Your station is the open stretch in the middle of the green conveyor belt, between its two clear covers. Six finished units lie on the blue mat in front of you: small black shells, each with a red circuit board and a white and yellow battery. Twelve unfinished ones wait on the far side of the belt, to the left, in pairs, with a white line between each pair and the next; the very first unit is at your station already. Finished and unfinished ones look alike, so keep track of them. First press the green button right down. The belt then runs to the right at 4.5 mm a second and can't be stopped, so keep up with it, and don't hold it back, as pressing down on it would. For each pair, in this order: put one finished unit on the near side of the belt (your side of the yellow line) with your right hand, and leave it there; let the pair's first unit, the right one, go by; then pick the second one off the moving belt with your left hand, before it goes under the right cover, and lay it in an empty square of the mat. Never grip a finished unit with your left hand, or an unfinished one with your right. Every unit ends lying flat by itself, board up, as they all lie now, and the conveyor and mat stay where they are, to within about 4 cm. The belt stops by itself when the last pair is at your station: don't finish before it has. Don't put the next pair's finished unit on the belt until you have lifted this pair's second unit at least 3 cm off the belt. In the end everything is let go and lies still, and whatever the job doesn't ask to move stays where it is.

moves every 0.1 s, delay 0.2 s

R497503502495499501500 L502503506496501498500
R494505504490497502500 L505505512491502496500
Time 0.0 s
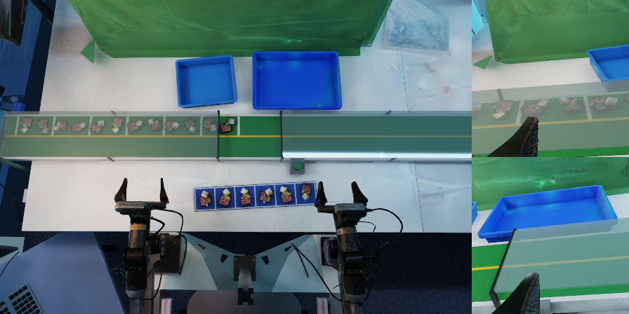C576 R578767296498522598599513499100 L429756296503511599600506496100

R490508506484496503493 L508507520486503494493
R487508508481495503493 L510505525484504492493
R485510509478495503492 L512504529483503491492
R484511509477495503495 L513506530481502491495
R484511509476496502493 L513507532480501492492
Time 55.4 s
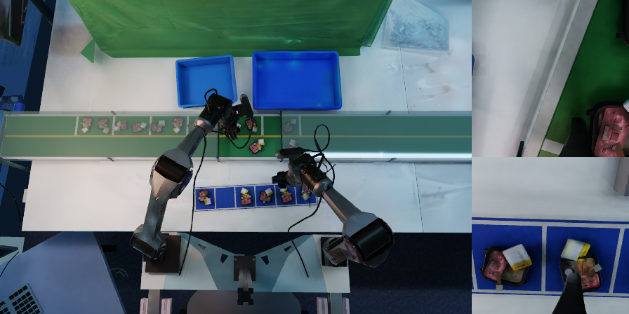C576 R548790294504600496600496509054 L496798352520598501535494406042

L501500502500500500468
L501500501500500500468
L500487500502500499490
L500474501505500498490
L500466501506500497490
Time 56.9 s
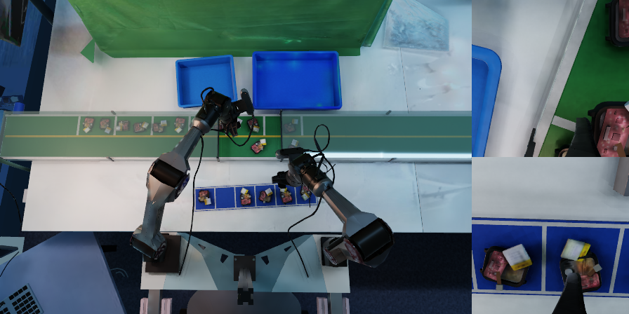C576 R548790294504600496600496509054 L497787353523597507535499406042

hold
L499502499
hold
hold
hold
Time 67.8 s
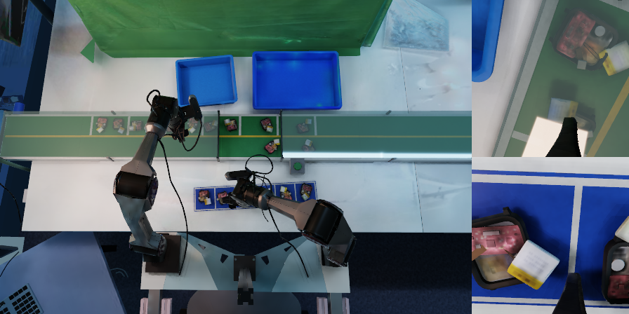C576 R508807280504600497600497509054 L451786347507600502536499407056

R507504501
R507503501
R507503501
R507503500499499499460
R505503500500499499460
R503501500500500500469
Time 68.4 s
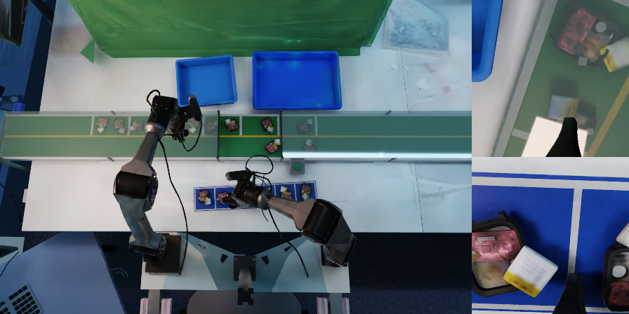C576 R509808280504600497599496510040 L451786347507600502536499407056

R502500500500500500473
R501501500500500500473
R501500500500500500473
R501490500
R501481500
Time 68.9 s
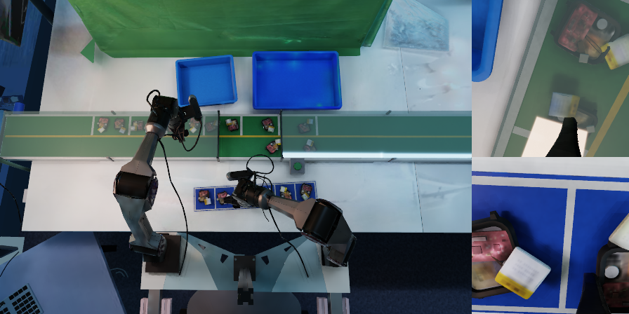C576 R509808280504600497599496510036 L451786347507600502536499407056

R501474500
R499469500
R497476501
R496483501
R496489501
R496491501
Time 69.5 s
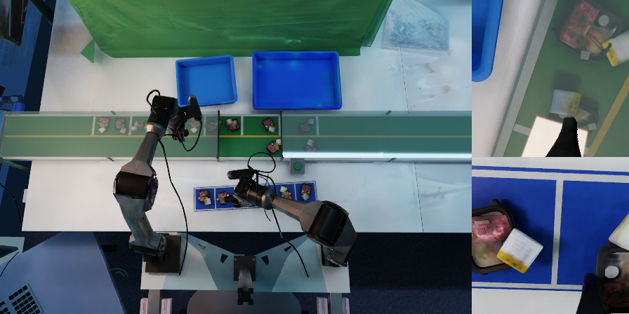C576 R510802280505600497599495510036 L451786347507600502536499407056

R495491502
R495491502
R496492501
R498495500
R499498500
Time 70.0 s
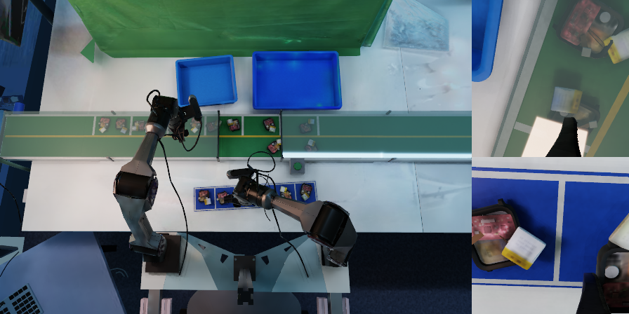C576 R509800281504600497599496510036 L451786347507600502536499407056

hold
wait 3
R500490511500495500490
R501481522500491500490
R502476532501486501490
R503477537501484501490
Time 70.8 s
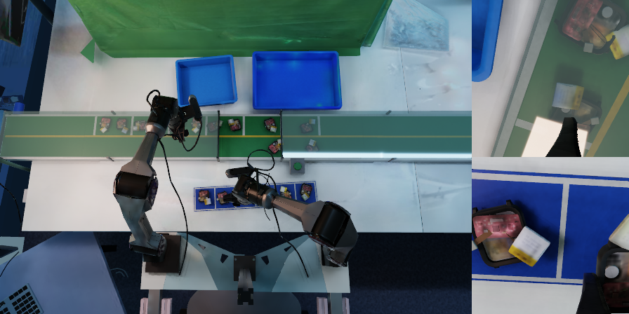C576 R509797284504600498599496514036 L451786347507600502536499407056

R504481536501484501490
R503489538501483500490
R503498540502482500490
R503504534501484500490
R503505535502483500490
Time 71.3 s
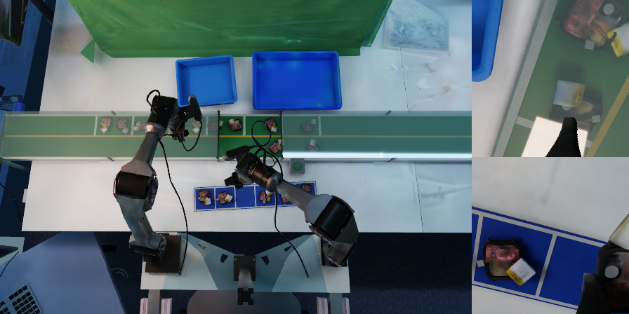C576 R511789302501600502592499539036 L451786347507600502536499407056

R503505539502482500490
R502505535502484500490
R503505537502484499490
R502505538502483499490
R502505534502485499490
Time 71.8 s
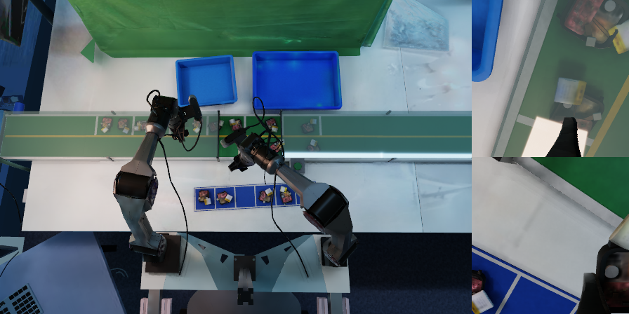C576 R512789318499600506581497559036 L451786347507600502536499407056

R502513527501488499490
R502519520499491498490
R501522516499492498490
R501518511499495498490
R500516506
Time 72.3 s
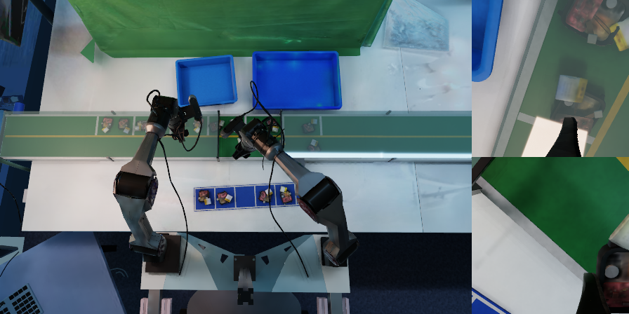C576 R514792328500600507571495570036 L451786347507600502536499407056

R499515504498500499490
R499515503
R499515503
R499514502
R499514502499500500490
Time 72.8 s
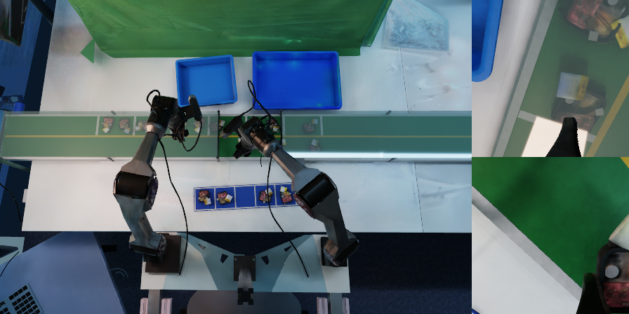C576 R514796329502600505569495572036 L451786347507600502536499407056

R500514502
R500514501
R500511501499501500522
R501509501499501500522
R501508501499501500518
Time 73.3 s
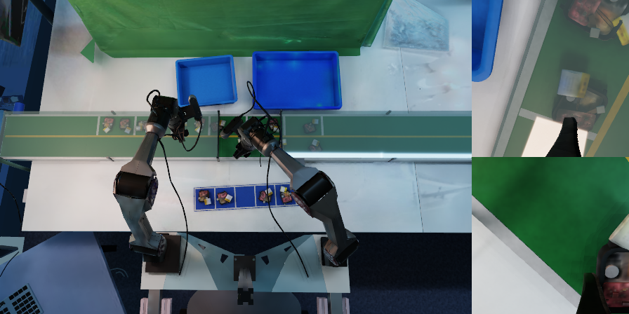C576 R514798330502600504569495572040 L451786347507600502536499407056

R501508501
R501508500
R501508500
R501508500
R501508500
R500506500
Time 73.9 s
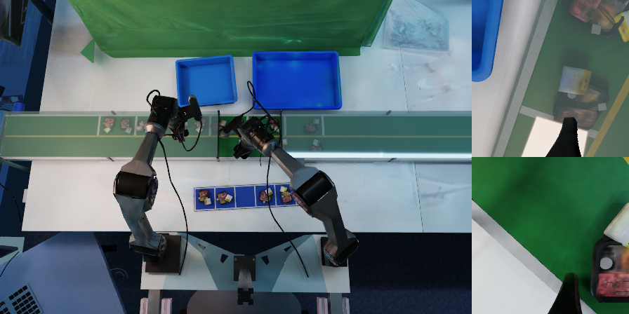C576 R514799330502600504569495572057 L451786347507600502536499407056

R500503499
hold
hold
hold
hold
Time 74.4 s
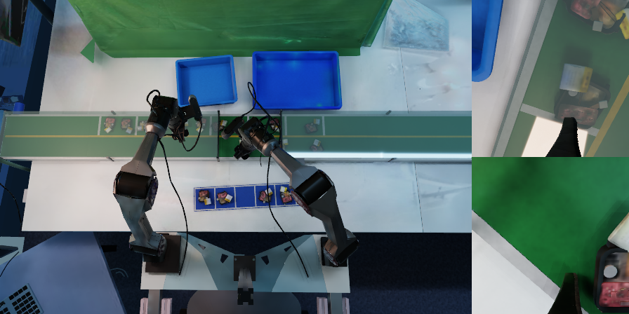C576 R515801330503600504569495572057 L451786347507600502536499407056

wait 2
R500484499502500501500
R500469499503500503500
R512466491502505502500 L508500501501500500500
R525468484500510501500 L517500502501500499500
R534475479497513499500 L522500503501500498500
R536484479496516499500 L534501504502500497500
R535490479497518499500 L543502506502500495500
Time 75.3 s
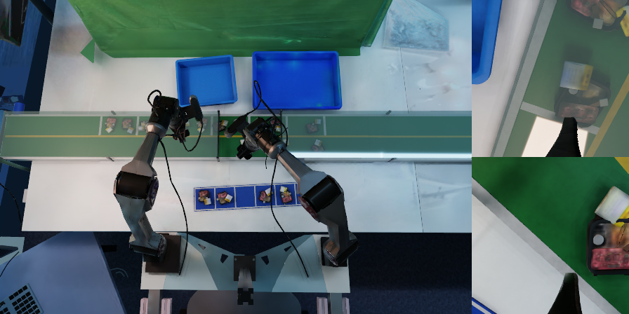C576 R520791327501600506574495567057 L453786347507600503535500406056

R531494480498518499500 L545503506501500495500
R529496482498518500500 L548505506501500494500
R527497485499518501500 L549505506501499494500
R525497487500517501500 L548505506501499494500
R525497486500518501500 L549504507501499494500
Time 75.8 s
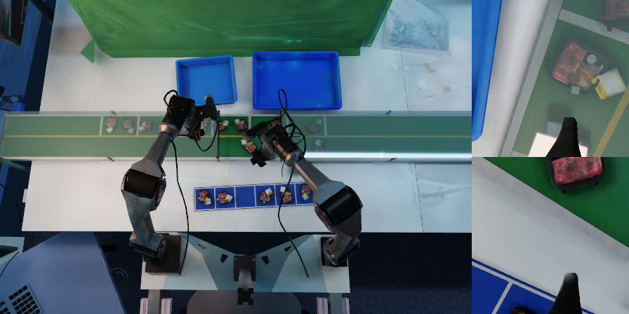C576 R534789316503600500588497547057 L470786348513599505534500406056

R526498485500519500500 L550504507500499494500
R524498486500518500500 L545504505500499494500
R528499484500520500500 L540504503499499495500
R532499481500523501500 L536504502499499496500
R537499479500525500500 L526504501499499497500
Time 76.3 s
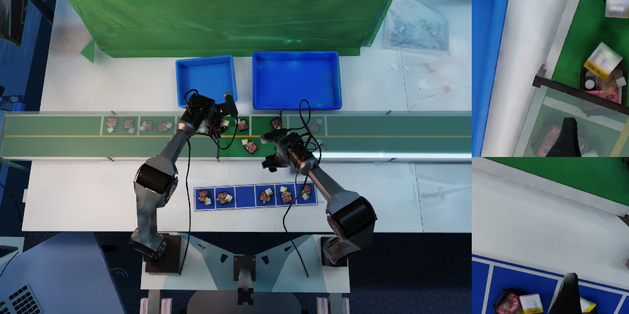C576 R542789309504600499596497526057 L485786350518598507534500406056

R535499480500524500500 L516504499
R525499486500518500500 L509504498
R520499489500515500500 L506503499
R518499490500514501500 L506503499
R517499490500513501500 L505503499
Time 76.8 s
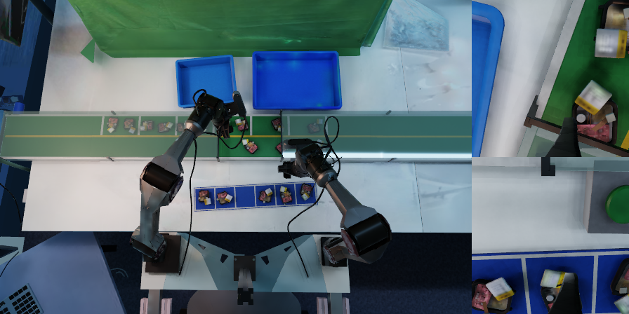C576 R554789300504600496600496497057 L490787351520598507535500406056

R515499492501511500500 L504502498
R511498494501509500500 L502501499
R509498495501507500500
R508498496500506500500
R508499496500506500500
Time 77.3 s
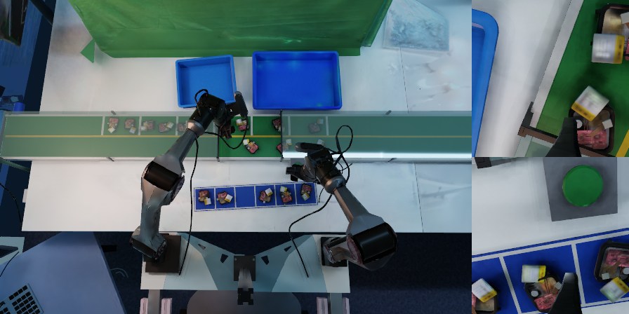C576 R559790297503600496599496485057 L492787350521598506535499406056

R509499496500506500500
R509499495500507500500
R506499496500505500500
R503498498501503500500
R501498499
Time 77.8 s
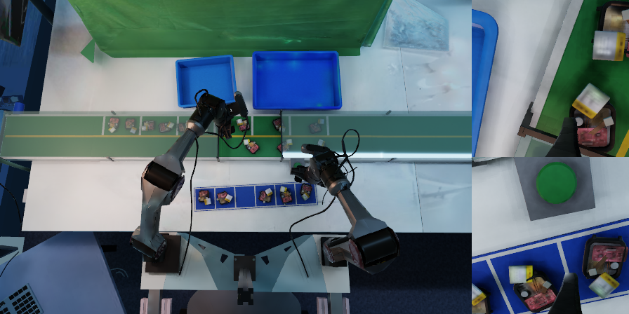C576 R561790295503600495598496478057 L492787350521598506535499406056

hold
hold
hold
hold
hold
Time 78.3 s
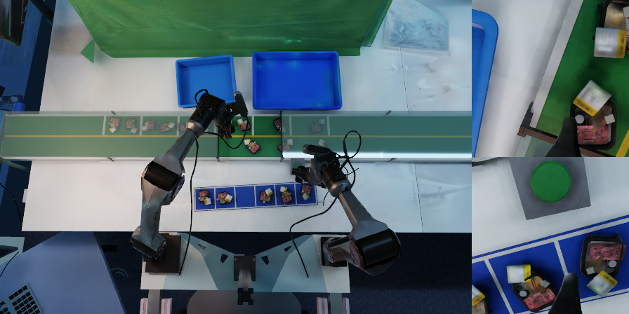C576 R561789295503600496597496477057 L492787350521598506535499406056

hold
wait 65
L506510503498499500500
L513520506497498501500
L512525504496497501500
L510525501496498501500
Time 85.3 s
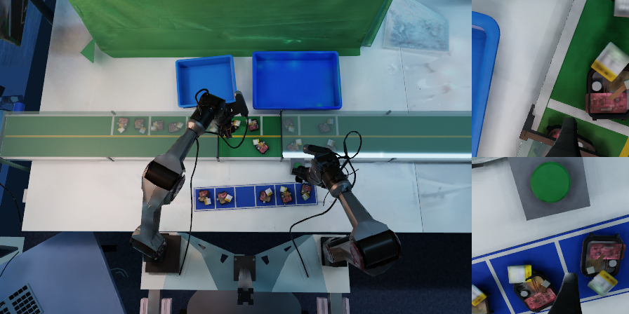C576 R561789295503600496597496477057 L493790352521598506536498407056

L506518499497499501500
L505512500
L506507499
L506504499
L506502500
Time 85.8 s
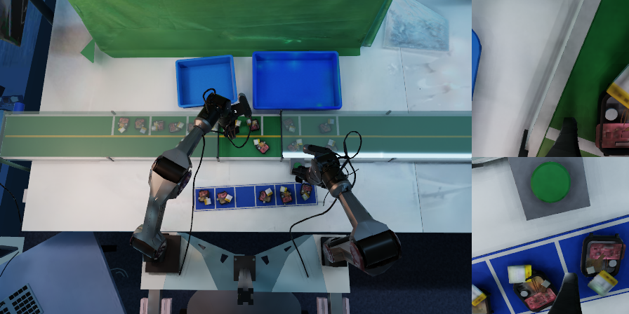C576 R561789295503600496597496477057 L494798352518598501537494407056

L505501501
L505500501
L505500500
L505500500500499500460
L505500501500500500460
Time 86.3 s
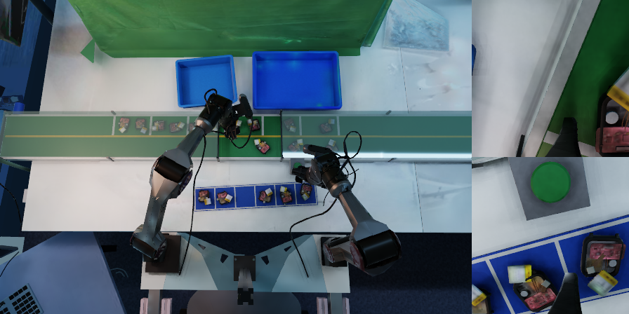C576 R561789295503600496597496477057 L495798352518598501537494407056

L503500501500500500467
L501500499500500500473
L501500498500500500473
L501500498500500500473
L501487498502500499490
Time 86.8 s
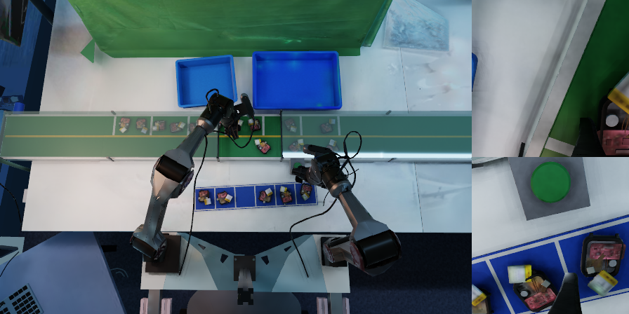C576 R561789295503600496597496477057 L497798352519598502537494407037

L501474499504500498490
L501466499505500497490
L501462499506500496490
L500473499504500497490
L499484498
L499494497
